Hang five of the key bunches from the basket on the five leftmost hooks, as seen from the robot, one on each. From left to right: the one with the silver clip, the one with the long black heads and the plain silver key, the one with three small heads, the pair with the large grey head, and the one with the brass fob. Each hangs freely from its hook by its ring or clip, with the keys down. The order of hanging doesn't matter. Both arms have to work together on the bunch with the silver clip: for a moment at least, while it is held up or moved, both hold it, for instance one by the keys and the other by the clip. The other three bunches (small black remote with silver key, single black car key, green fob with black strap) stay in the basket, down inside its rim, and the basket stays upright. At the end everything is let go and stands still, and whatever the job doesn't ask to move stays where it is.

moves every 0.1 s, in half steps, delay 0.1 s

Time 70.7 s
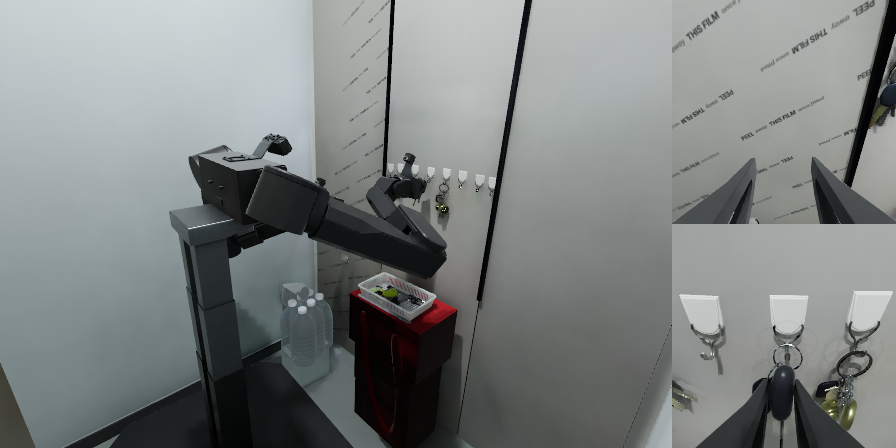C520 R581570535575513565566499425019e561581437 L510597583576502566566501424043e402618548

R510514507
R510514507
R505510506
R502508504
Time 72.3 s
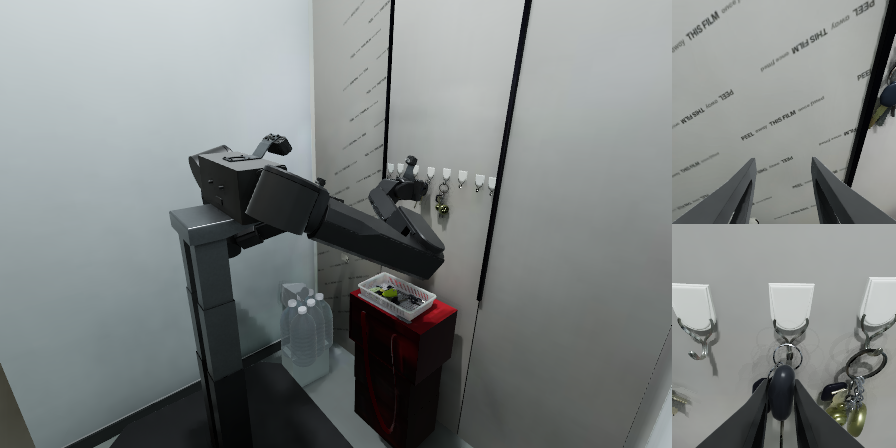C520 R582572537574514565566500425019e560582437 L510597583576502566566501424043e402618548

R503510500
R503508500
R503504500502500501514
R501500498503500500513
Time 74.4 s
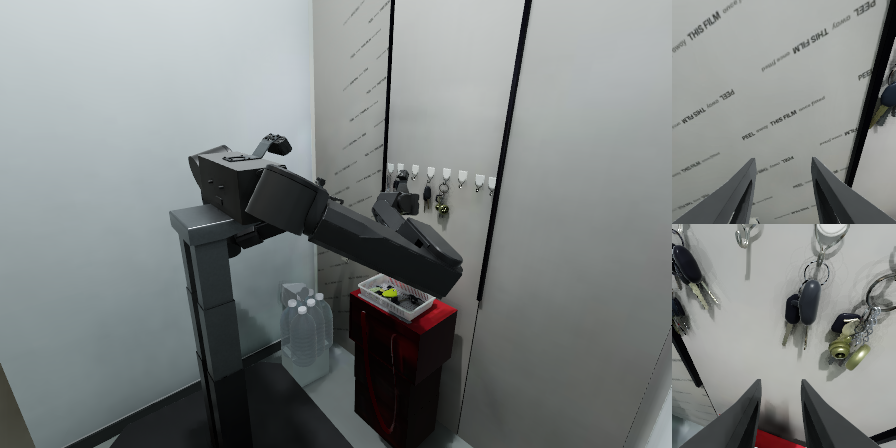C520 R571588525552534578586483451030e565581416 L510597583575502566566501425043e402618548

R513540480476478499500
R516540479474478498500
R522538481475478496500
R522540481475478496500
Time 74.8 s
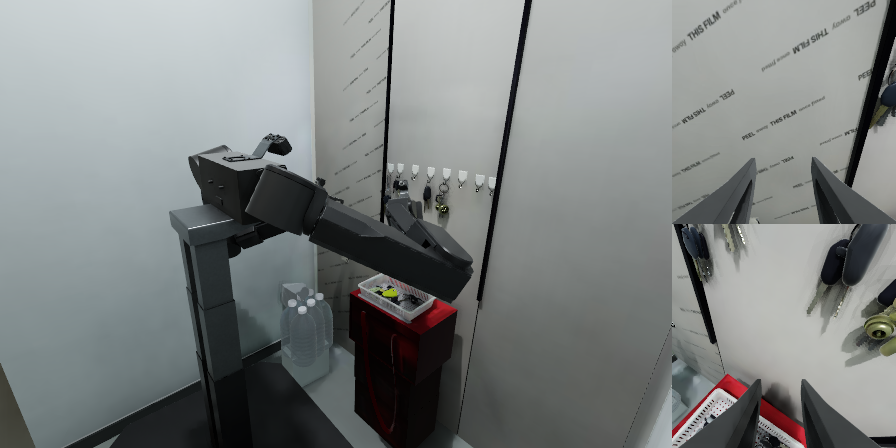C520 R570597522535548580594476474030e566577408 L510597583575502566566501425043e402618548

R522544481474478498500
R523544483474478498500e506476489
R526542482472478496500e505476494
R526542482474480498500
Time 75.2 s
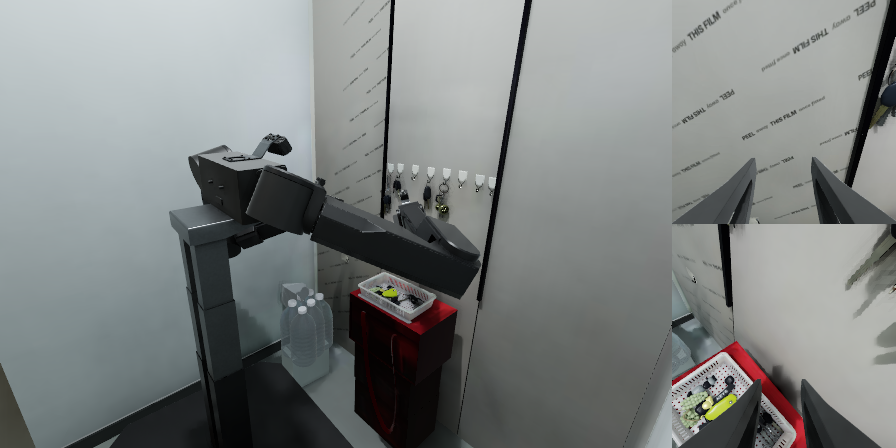C520 R569608519518563576596474499030e568572406 L510597583575502566566501425043e402618548

R529538482475480496500
R526542482474480498500
R525546481472480496500
R522544484474478498500
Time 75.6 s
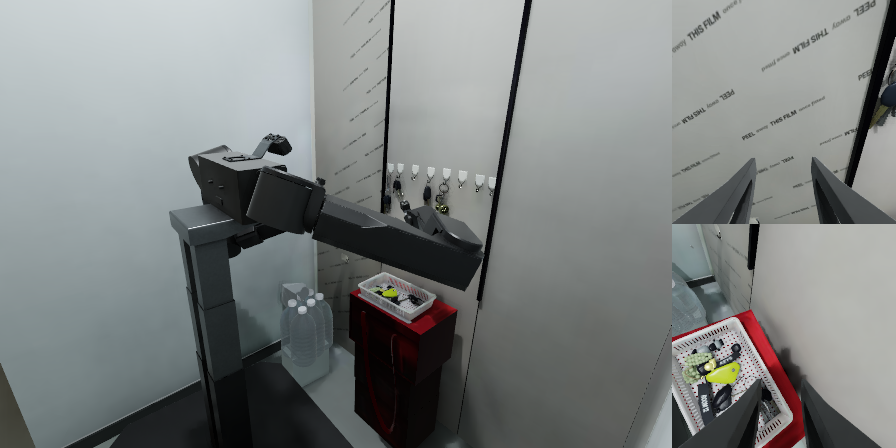C520 R572617515506576565594474522030e569568408 L510597583575502566566501425043e402618548

R517542491474476498500
R516542495474476498500
R516542495474478498500
R519544492472478496500
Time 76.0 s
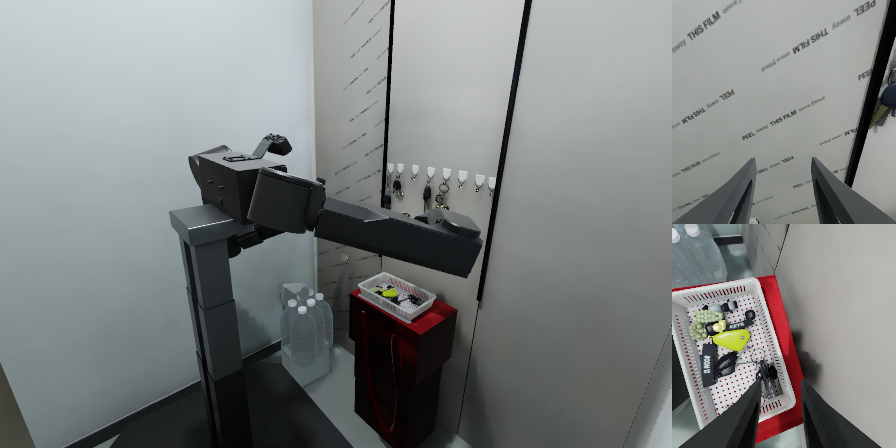C520 R572627512494587549587481545030e569564416 L510597583575502566566501425043e402618548

R519544489472476496500
R522542491474476495500
R525542491475478493500e490496565
R522542491474478495500e486498570
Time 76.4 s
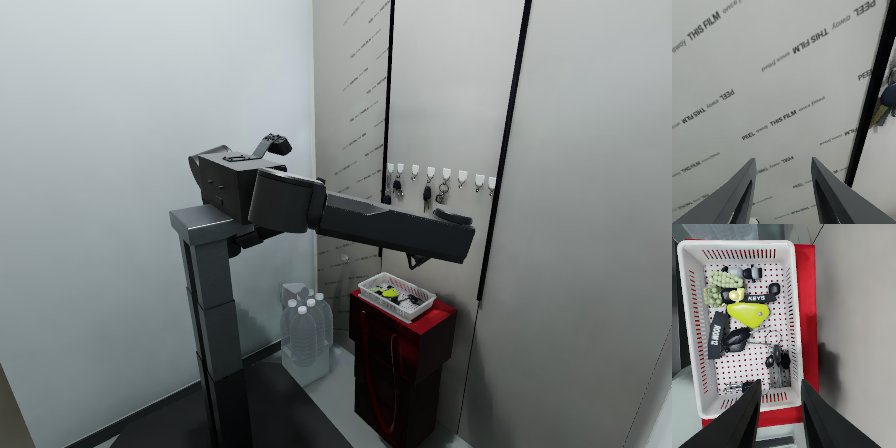C520 R573637509486594530576491565030e568563427 L510597583575502566566501425043e402618548

R515546497478482499500
R516546499484488495500
R512536497486490495500
R509522495490494497500
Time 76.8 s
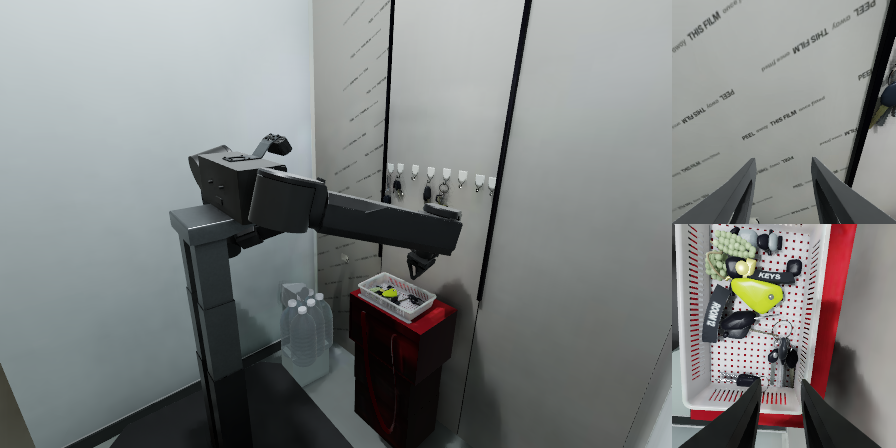C520 R574645509483597518568498573030e566564437 L510597583575502566566501425043e402618548

R504518501
R502520501
R501524498
R495526496
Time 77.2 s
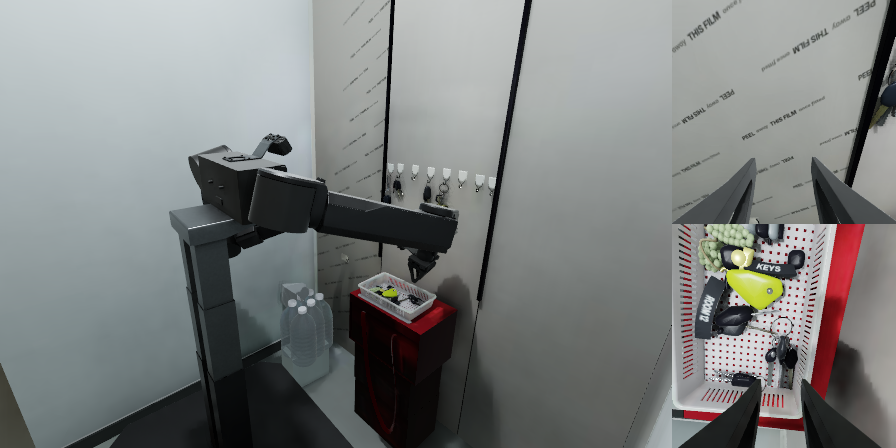C520 R575648509483597516567499574030e564565441 L510597583575502566566501425043e402618548

R495526496
R495524496
R497524498
R495522496
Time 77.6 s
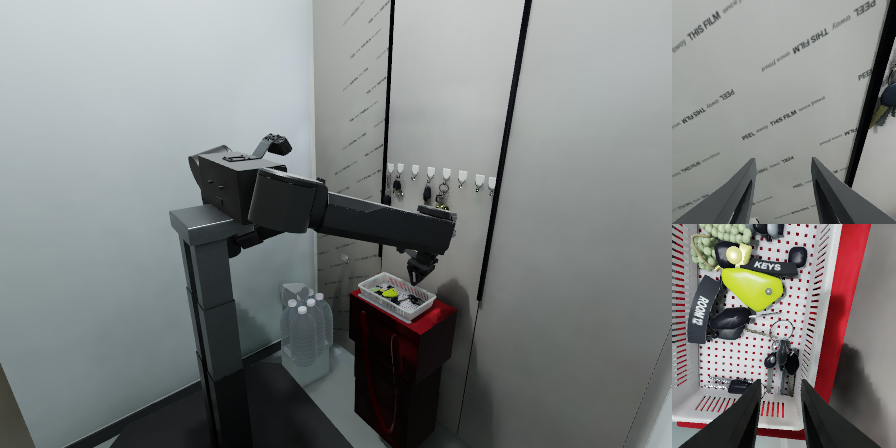C520 R574651510483597516567499574030e564566443 L510597583575502566566501425043e402618548

R495516496
R498510496
R500508497
R498508496
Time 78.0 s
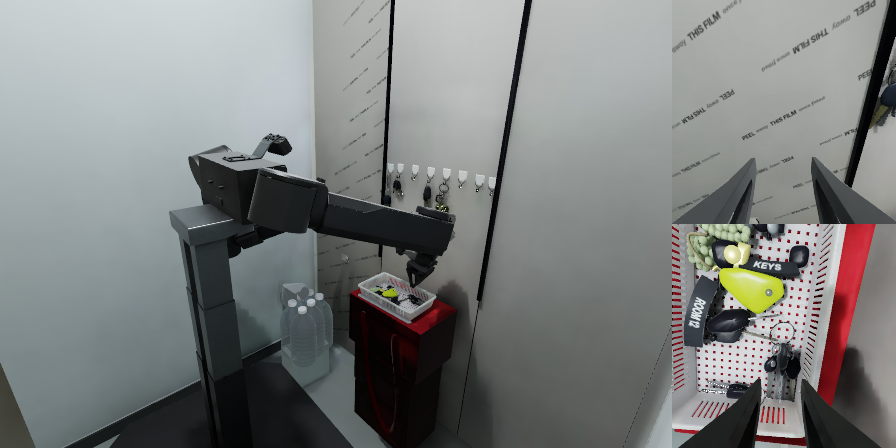C520 R574652510483597516567500574030e563567443 L510597583575502566566501425043e402618548

R498508496
R498506496
R497504498
hold
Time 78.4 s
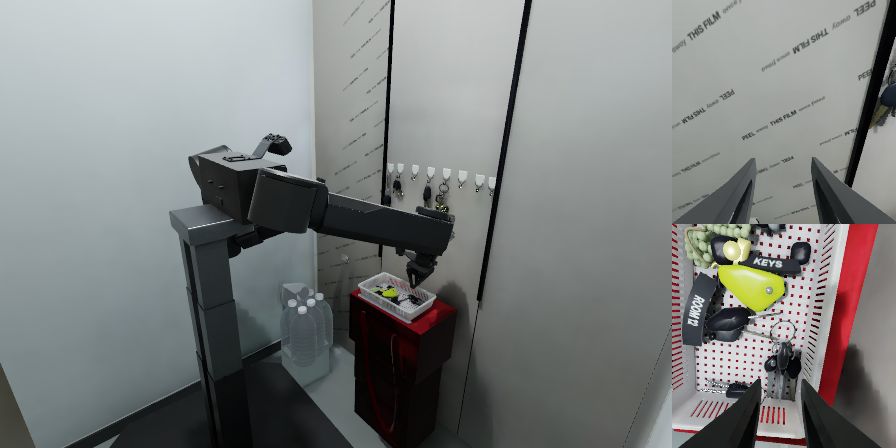C520 R574653509484598515567500575030e563567444 L510597583575502566566501425043e402618548

hold
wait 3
R498516499
R498532499
R497538498
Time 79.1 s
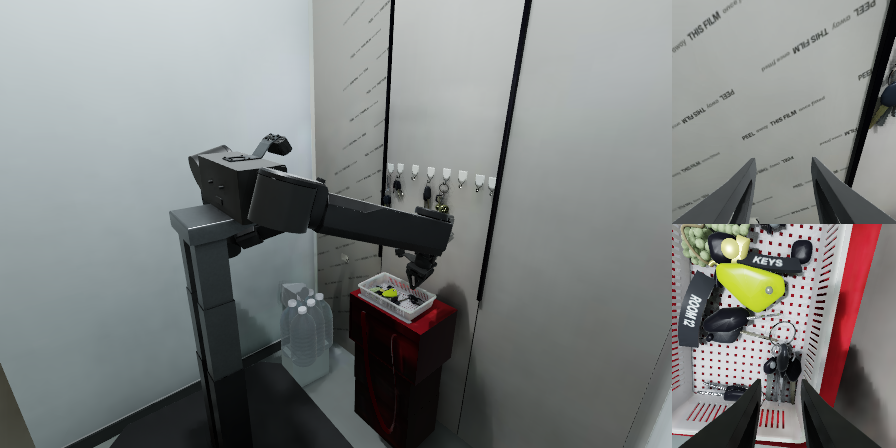C520 R573657509484598515566500575030e562569445 L510597583575502566566501425043e402618548

R498530499
R502518501
R502514501
R502514501
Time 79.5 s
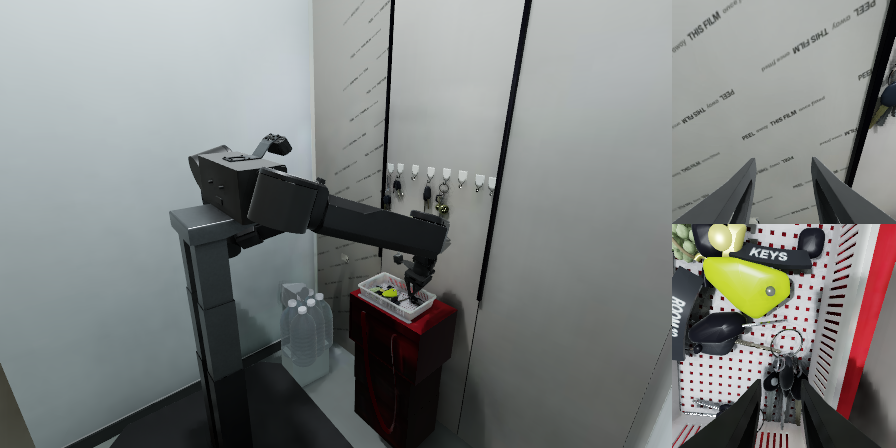C520 R573662510484598514566500575030e560571448 L510597583575502566566501425043e402618548

R499514502
R500514500
R500512500
R503506500
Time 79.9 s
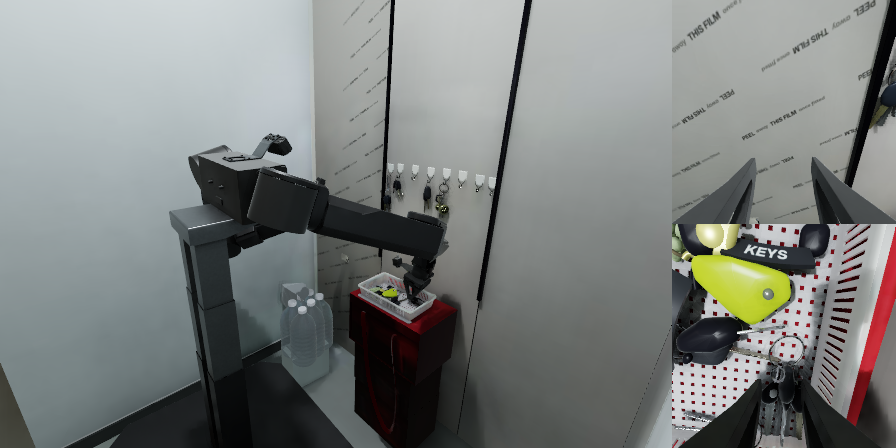C520 R572665510484598514566500575030e559573449 L510597583575502566566501425043e402618548

hold
R503496500501500498470
R503496500501500498470
R501496498500500500485
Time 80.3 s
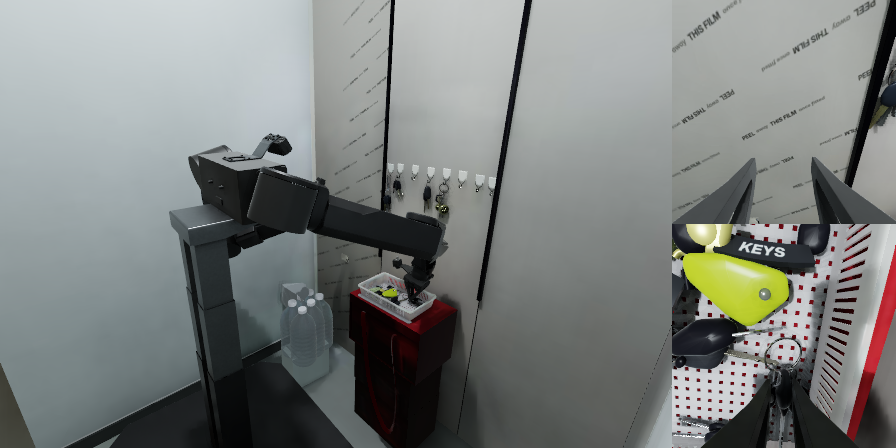C520 R572666510484598515567500574015e559573450 L510597583575502566566501425043e402618548

R500496500500500500486
R503496500500502500486
R503496500500500500486
R500490503
R500484503
R498470506
R498460509
R503440510
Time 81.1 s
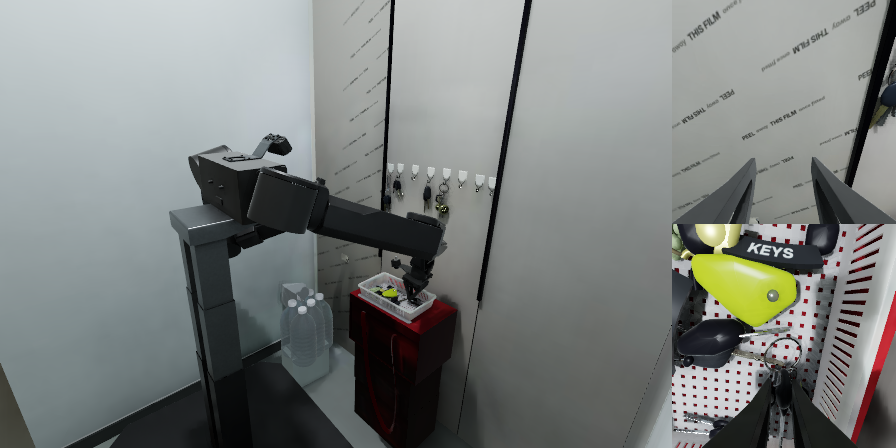C520 R571665509484598512566502575015e560572448 L510597583575502566566501425043e402618548

R507420513506502499490
R511410516507500500490
R506412515507500500490
R505442514e512482481
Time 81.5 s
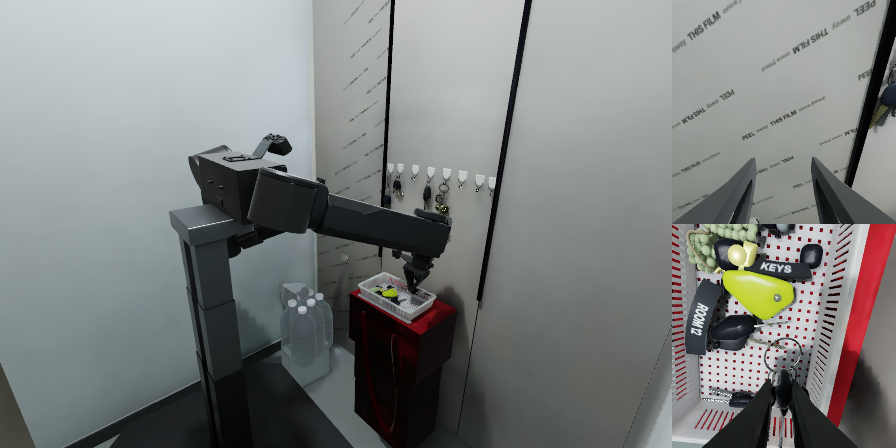C520 R571652510484598512567502574015e562569444 L510597583575502566566501425043e402618548

R504468511
R504484508
R503490502
R503490502
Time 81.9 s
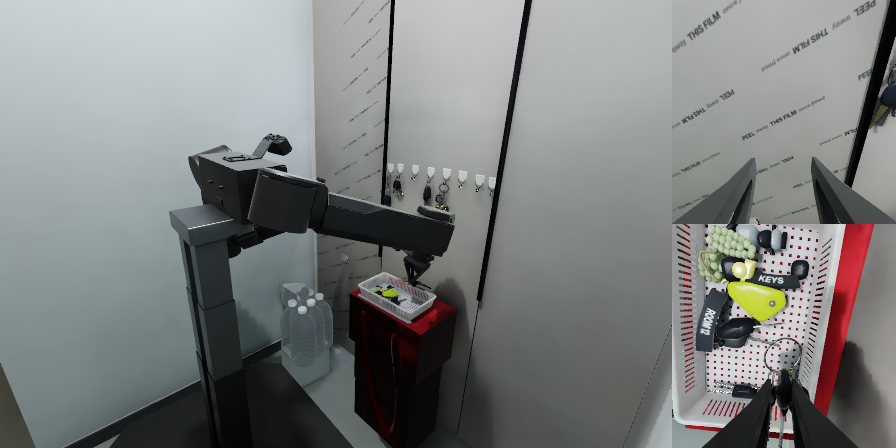C520 R571649511484598515567500574015e563567442 L510597583575502566566501425043e402618548

R503490502
R503490502
R503492500
R503494500
R502496501
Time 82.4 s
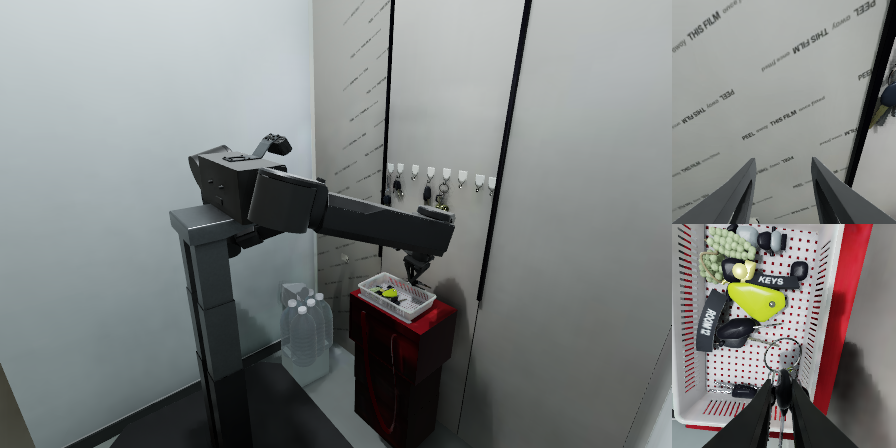C520 R571649511484598515567500574015e564567441 L510597583575502566566501425043e402618548

R502496501
R502496501
R502496501
R502496501
R502496501
R502496501
R502496501
R502496501
R502496501
R502496501
hold
R499496502
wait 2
R495474509512510501490
R493452520524522501490
R485442513529524502490
R475450509528522504490
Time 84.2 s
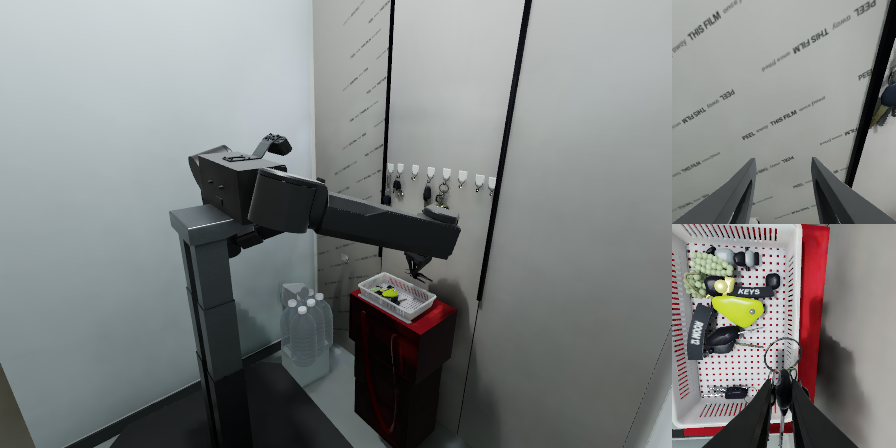C520 R575639515491595530577488562015e566567433 L509597583575502566566501425043e401618548

R463458512528518506490
R460460512525518507490
R466456512526520505490
R467452513529520505490
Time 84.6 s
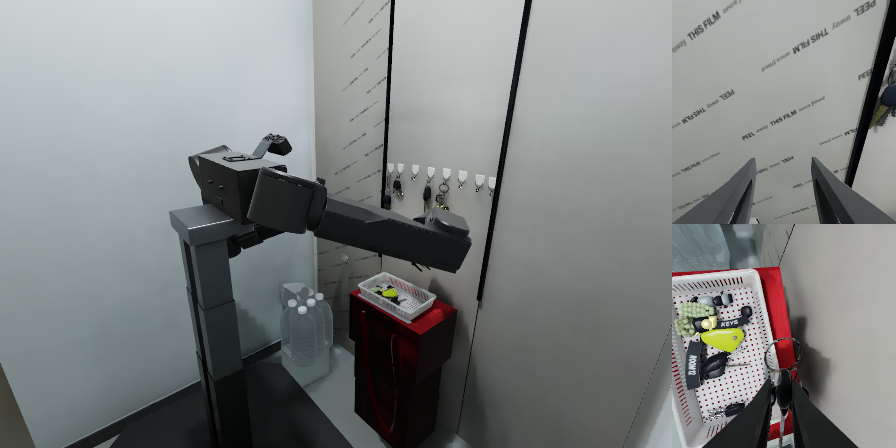C520 R573628520498586551587477543015e568569421 L510597583575502566566501425043e402618548

R467456510526520505490
R467458510526520505490
R467456513526520505490e489544469
R469456511525520504490e485546473
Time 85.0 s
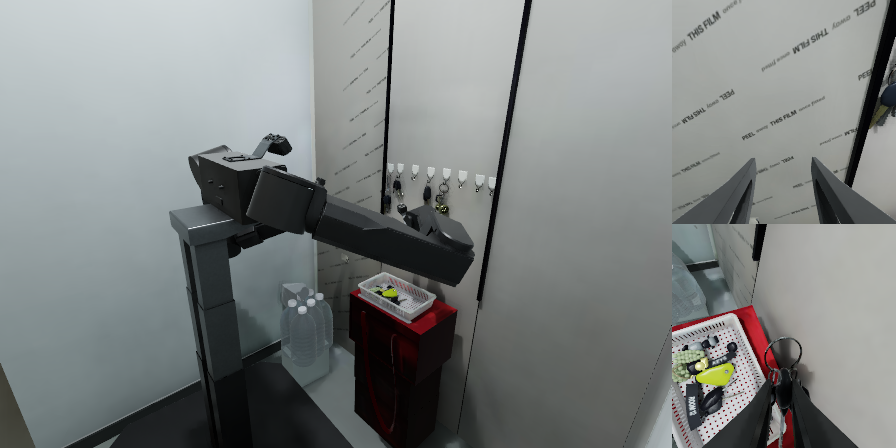C520 R571616524508574567593471521015e567574414 L510597583575502566566501425043e402618548

R472456514528522504490
R469452514527520501490
R468452516526520502490
R467454517528520504490
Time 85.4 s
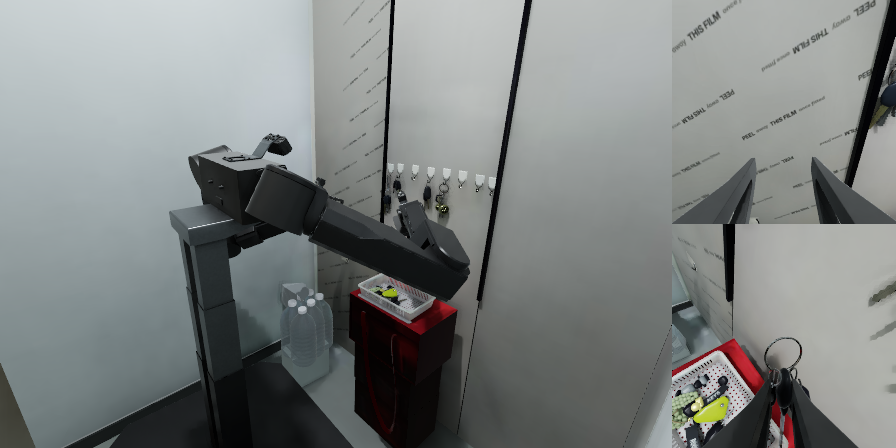C520 R571605526524559577595469495015e565581412 L510597583575502566566501425043e402618548

R463454522528518504490
R460456522528518504490
R464454523528520504490
R464456523526520505490
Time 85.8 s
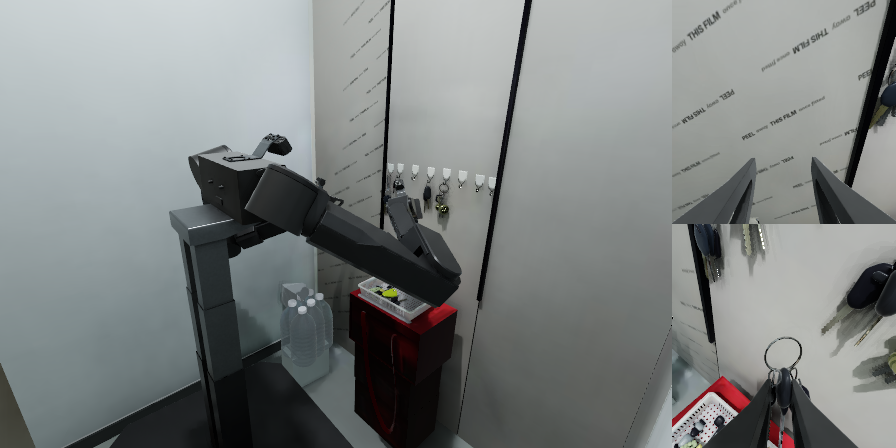C520 R569595529538544581592471473015e562586415 L510597583575502566566501425043e402618548

R466456524528520504490
R467456523528520504490e468546551
R469458521526520505490e464544556
R470458522528520506490
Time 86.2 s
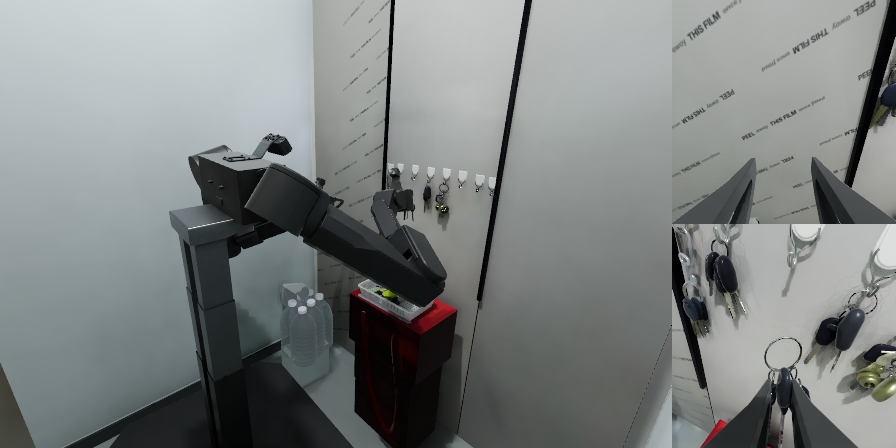C520 R567583533554527580584478451015e558593425 L510597583575502566566501425043e402618548

R474456523528520504490
R477458523526522505490
R479464524524522506490
R484464528524522506490
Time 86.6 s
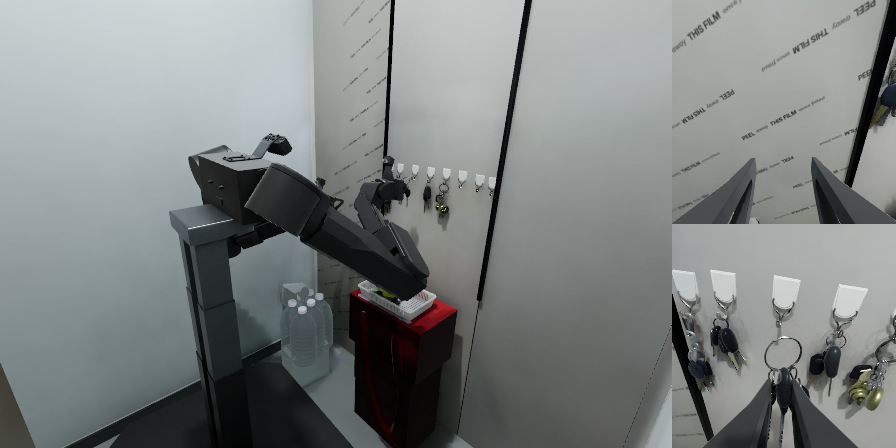C520 R563569537569508572573493432015e552597439 L510597583575502566566501425043e402618548

R495486526515514504490
R503504525503504502490
R516512515499504502490
R516510512500504503490e488508509
